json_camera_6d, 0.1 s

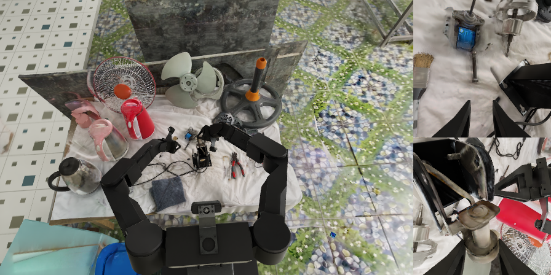R -33 0 1379, -71 27 65, -70 -24 -67, 35. L -167 50 1449, 53 6 85, 81 26 -52, 24. Camera 1385, -1 -49 -87
{"right": {"position": [-0.033, 0.000, 1.379], "rotation": [0.027, 0.933, -0.359, -0.701, -0.239, -0.672], "gripper": 0.035}, "left": {"position": [-0.167, 0.050, 1.449], "rotation": [0.251, -0.964, -0.090, 0.812, 0.260, -0.522], "gripper": 0.024}}

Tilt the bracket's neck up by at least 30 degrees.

{"right": {"position": [-0.038, 0.008, 1.382], "rotation": [0.036, 0.932, -0.360, -0.700, -0.234, -0.674], "gripper": 0.020}, "left": {"position": [-0.165, 0.052, 1.449], "rotation": [0.258, -0.962, -0.086, 0.810, 0.264, -0.524], "gripper": 0.025}}
